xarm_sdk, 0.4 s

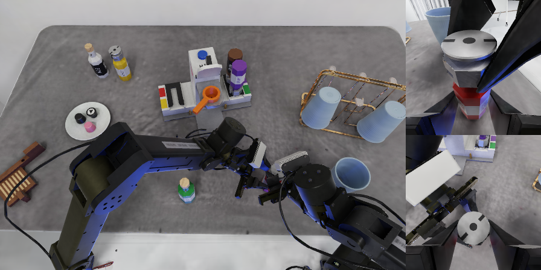R 215 -172 108, 66 28 -69, 36 -93 -3, 39. L 215 -172 46, -31 -85 -42, -94 35 0, 40. Camera -1 -3 726, 46 2 -89, 2 -100 -1
right.set_servo_cartesian([215.3, -172.2, 108.4, -177.3, -45.9, 19.4])
right.set_gripper_position(354)
left.set_servo_cartesian([214.9, -171.5, 46.4, 179.8, -65.2, -110.0])
left.set_gripper_position(363)

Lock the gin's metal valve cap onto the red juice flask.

right.set_servo_cartesian([213.2, -173.2, 106.4, -176.3, -45.0, 18.3])
right.set_gripper_position(0)
left.set_servo_cartesian([216.0, -171.6, 45.5, 180.1, -65.2, -109.6])
left.set_gripper_position(524)
